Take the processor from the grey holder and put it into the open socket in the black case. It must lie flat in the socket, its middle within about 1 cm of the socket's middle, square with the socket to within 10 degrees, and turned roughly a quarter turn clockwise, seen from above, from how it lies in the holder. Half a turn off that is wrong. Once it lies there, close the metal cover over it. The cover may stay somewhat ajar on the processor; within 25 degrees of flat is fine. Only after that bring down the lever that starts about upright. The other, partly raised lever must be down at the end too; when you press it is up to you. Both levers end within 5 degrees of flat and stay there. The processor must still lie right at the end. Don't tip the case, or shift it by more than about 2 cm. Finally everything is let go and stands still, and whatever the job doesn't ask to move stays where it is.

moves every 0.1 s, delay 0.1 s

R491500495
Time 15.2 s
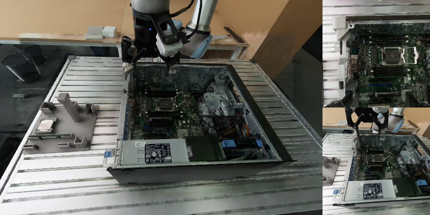C551 R497569336504600503600496501088

R465501482499499500500
R427504465499498501500
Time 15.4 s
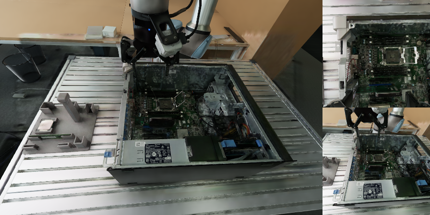C551 R495569335504600503600496501088

R389510456498497501500
R361519457498496502500
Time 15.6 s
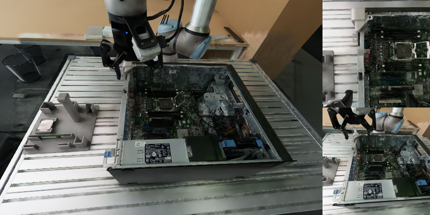C551 R481570328503600502600497502088

R403516476499497501500
R397523485499497501500
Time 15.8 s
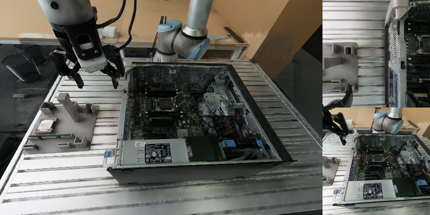C551 R456574321502600501600498505088

R384530495499498501500
R396526496
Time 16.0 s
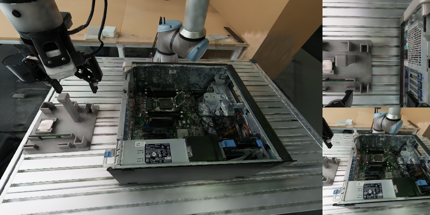C551 R440577319502600501600498506088

R412527505500498501500
R423526510500498501500
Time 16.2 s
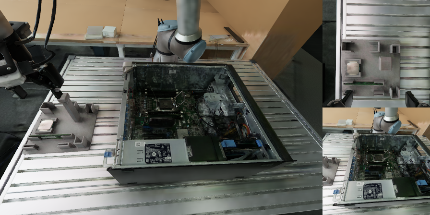C551 R421583319501600500600499507088

R420527512
R465513506
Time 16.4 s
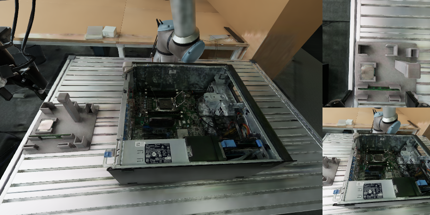C551 R402589322501600500600499509088

R491504501
hold
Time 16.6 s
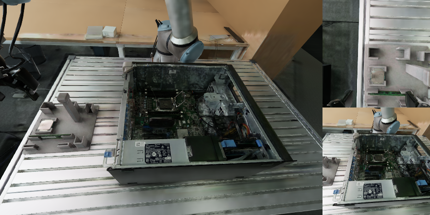C551 R400590322501600500600499509088

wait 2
R498519498
R498561497500501501500
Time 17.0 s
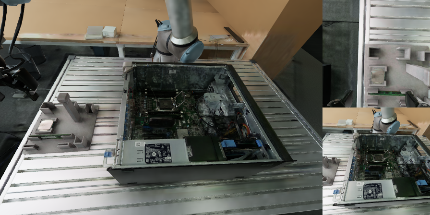C551 R399590322500600500600500509088

R501599498500502500500
R505593501
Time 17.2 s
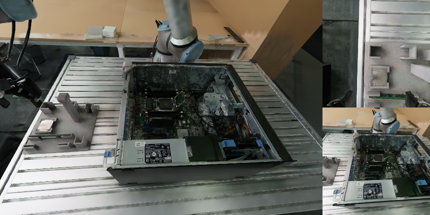C551 R399602321500600500600500508088

R505550501
R502514501
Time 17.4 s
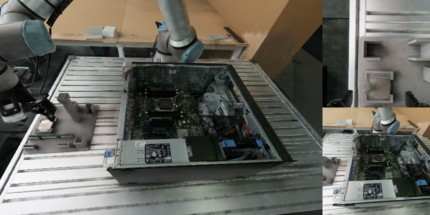C551 R400619321500600500600500507088

hold
hold
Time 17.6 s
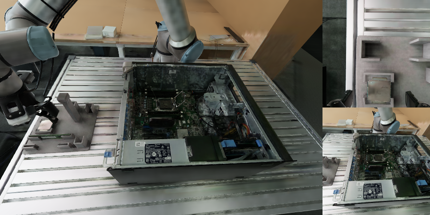C551 R400620321500600500600500507088

hold
R501502500500501500467
R501503500500501500467
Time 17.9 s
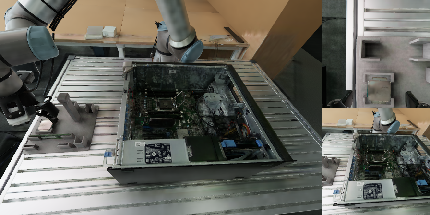C551 R400620321500600500600500507087

R501504501500501500467
R501504501500500500484
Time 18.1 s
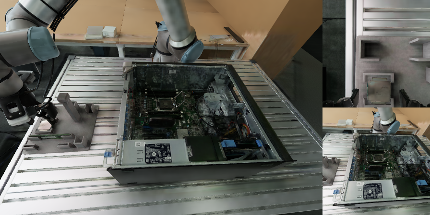C551 R400621321500600500600500506055

R501504501
R500504500
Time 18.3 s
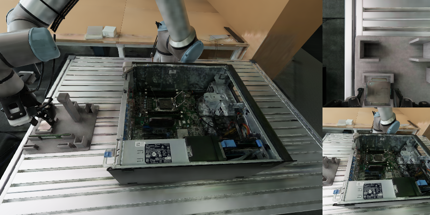C551 R400621321500600500600500506054

R500504500
R500504500
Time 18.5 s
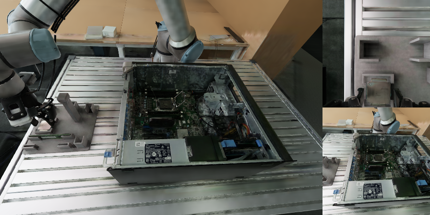C551 R400622321500600500600500506054

R500503501
R500503501
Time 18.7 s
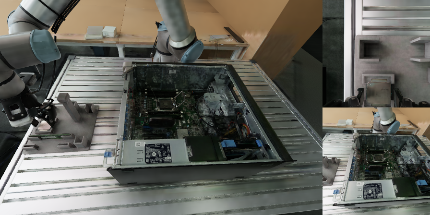C551 R400623321500600500600500506054

R500503501
R500503501
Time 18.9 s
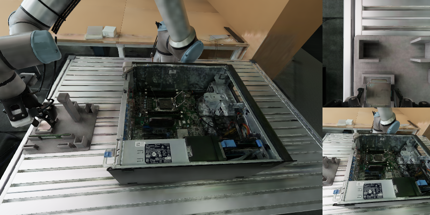C551 R400623322500600500600500506054

R500504501
R500504501
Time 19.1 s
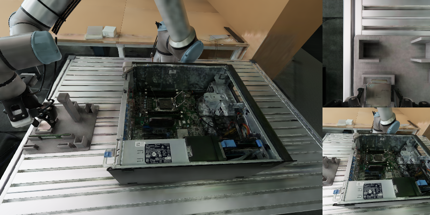C551 R400623322500600500600500506054

R500504501
R500502501
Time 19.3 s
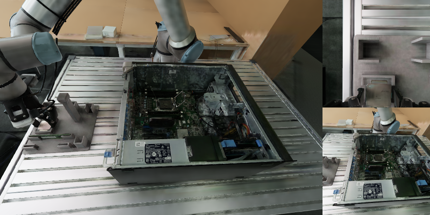C551 R400624322500600500600500506054

hold
hold
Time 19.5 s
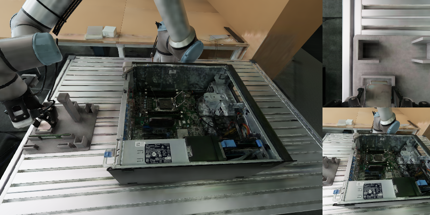C551 R400624322500600500600500506054

hold
R500500500500499500460
R500500500500499500460
